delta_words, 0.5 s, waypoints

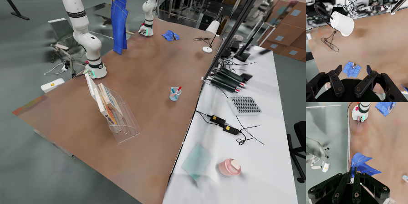R -306 319 1434, 0 100 -2, 91 0 -40, 12. L 530 384 1607, 3 100 4, -63 5 -78, 85. Camera 869, 7 81 58, 100 -9 0

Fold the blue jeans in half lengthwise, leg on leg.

R left 86 away 22 tipnear 7 ccw 4 tipleft 1 close 12
